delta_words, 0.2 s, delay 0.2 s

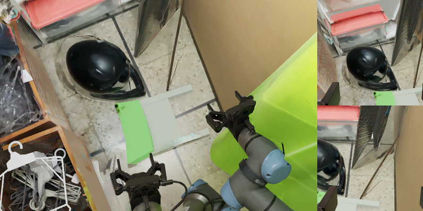R 192 1161 281, -32 61 73, 91 -2 41, 88. L -69 1126 102, -22 54 81, 97 11 19, 88. Camera 1808, 0 98 22, 100 0 0

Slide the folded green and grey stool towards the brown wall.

R left 2 up 6 away 2 tipnear 1 L right 10 up 25 near 1 tipaway 3 cw 1 tipleft 1
